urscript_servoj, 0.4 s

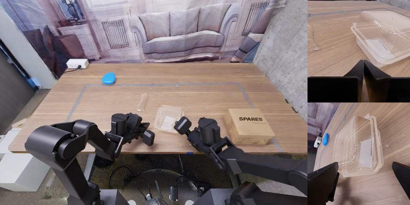R joints 30 71 14 27 3 62, 289 -94 80, 78 39 -49, -16 -63 -76, 82. L joints -19 102 21 56 23 3, 334 64 49, 66 -64 -39, -65 -75 13, 0. Camera -64 31 633, 68 0 -73, -1 -100 -1
servoj([0.5202, 1.2333, 0.2507, 0.4777, 0.0490, 1.0803]) # right
rq_move(12) # right
servoj([-0.3256, 1.7752, 0.3609, 0.9748, 0.3984, 0.0438]) # left
rq_move(255) # left

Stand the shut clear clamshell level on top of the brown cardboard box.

servoj([0.5172, 1.4792, 0.3200, 0.6548, 0.0478, 1.0783]) # right
rq_move(9) # right
servoj([-0.3844, 1.9405, 0.4682, 1.0386, 0.3386, 0.0143]) # left
